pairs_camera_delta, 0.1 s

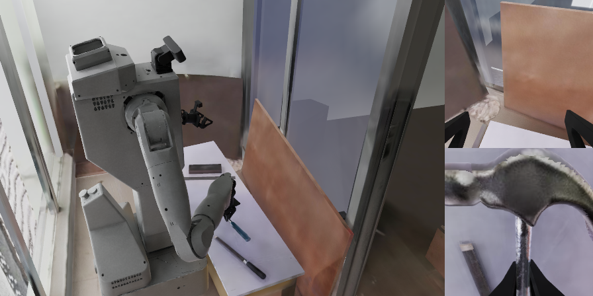R 23 330 1883, 1 84 54, 83 -31 47, 11. L -92 -166 2316, 76 -1 65, 57 46 -68, 89. Camera 1402, 0 -83 -56

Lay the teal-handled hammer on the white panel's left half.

R: position x=-27 y=-45 z=+49 rotation rx=+1.6 ry=-11.5 rz=-7.3 grip=-11 | L: position x=+0 y=+0 z=+0 rotation rx=+0.1 ry=-0.1 rz=+0.0
